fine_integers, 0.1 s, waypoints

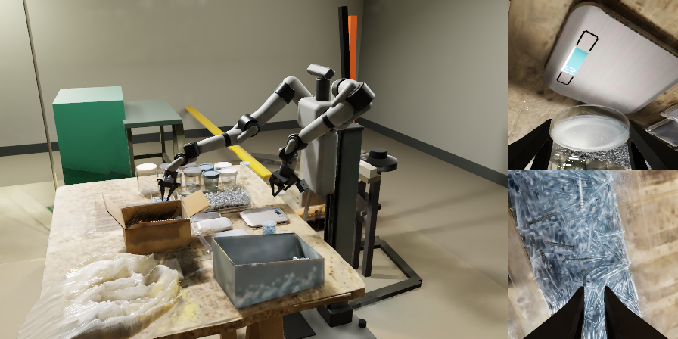R 669 -88 46, 32 21 -92, 93 -28 25, 15. L 246 155 123, 16 -30 -94, 87 49 0, 55. Camera 917 1698 831, -32 -88 -34, -94 34 0
66856,-8798,4586,24213,18657,6060,1489,24576,15467,12294,14243,24481,-2558,5455

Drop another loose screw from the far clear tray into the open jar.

66844,-8545,4694,24216,18696,6126,1487,24665,15428,12314,14268,24481,-2665,4462
